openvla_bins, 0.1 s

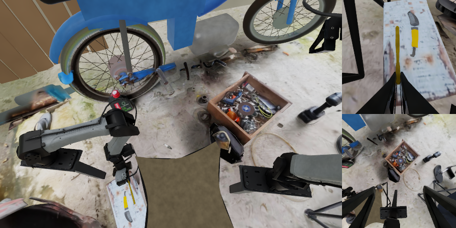R 407 -160 384, 11 4 99, 99 9 -11, 98. L -244 375 890, 30 89 33, -92 36 -15, 10. Camera 1032, -4 -49 -87

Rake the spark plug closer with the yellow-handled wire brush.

128 128 128 128 128 128 255 128 128 128 128 128 128 127
